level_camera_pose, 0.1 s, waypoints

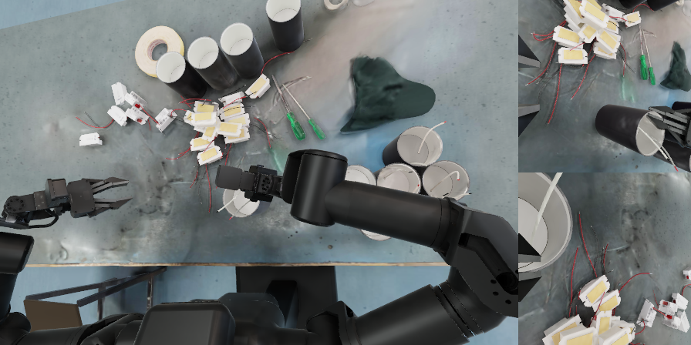R -194 707 53, -63 77 13, 20 -1 98, 9. L -499 627 25, 61 76 21, 31 0 -95, 36. Camera 909, -21 97 10, 98 21 0
R451677263437577513520499598009 L375657256561576521531500405036

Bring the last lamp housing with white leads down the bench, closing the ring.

R457677268437577513520500598000 L375657256561576521532501405036
